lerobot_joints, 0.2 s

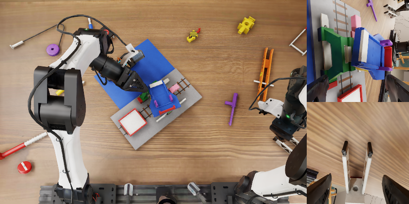R joints -25 97 57 -61 21 -66, 187 -402 71, -32 -25 -91, 67 -74 -3, 63. L joints -7 129 95 -77 54 48, 341 69 102, -30 -79 -54, -53 -33 78, 68. Camera 29 21 890, 31 1 -95, -1 -100 -1
{"right_j1.pos": -24.8, "right_j2.pos": 96.9, "right_j3.pos": 57.2, "right_j4.pos": -61.5, "right_j5.pos": 21.4, "right_j6.pos": -65.6, "right_grip.pos": 70, "left_j1.pos": -7.3, "left_j2.pos": 129.4, "left_j3.pos": 94.9, "left_j4.pos": -76.8, "left_j5.pos": 54.2, "left_j6.pos": 47.6, "left_grip.pos": 75}

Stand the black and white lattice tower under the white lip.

{"right_j1.pos": -26.5, "right_j2.pos": 95.0, "right_j3.pos": 54.6, "right_j4.pos": -60.8, "right_j5.pos": 22.9, "right_j6.pos": -64.8, "right_grip.pos": 71, "left_j1.pos": -7.3, "left_j2.pos": 129.4, "left_j3.pos": 94.9, "left_j4.pos": -76.8, "left_j5.pos": 54.2, "left_j6.pos": 47.6, "left_grip.pos": 75}
